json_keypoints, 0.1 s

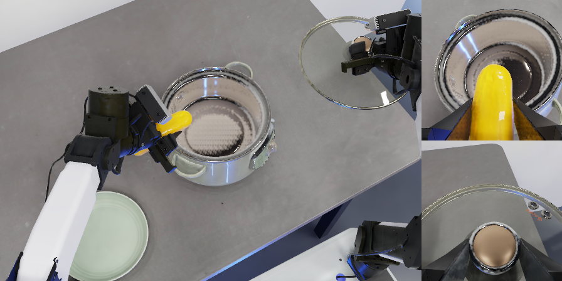R 332 -445 251, 78 -13 -61, -18 -98 -2, 46. L 365 -41 209, 27 -71 -65, -96 -15 -24, 37. Camera -77 96 995, 42 -21 -88, -45 -89 0
{"right": {"points": [237.9, -428.7, 324.4, 337.8, -412.5, 252.0, 325.9, -477.0, 250.9]}, "left": {"points": [332.4, 43.8, 286.7, 338.1, -45.6, 202.0, 392.5, -37.1, 215.7]}}

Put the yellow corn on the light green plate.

{"right": {"points": [237.7, -428.5, 324.2, 333.6, -434.9, 251.6, 330.0, -454.6, 251.2]}, "left": {"points": [311.8, 98.1, 269.2, 336.3, 19.0, 181.8, 355.5, 23.8, 185.1]}}
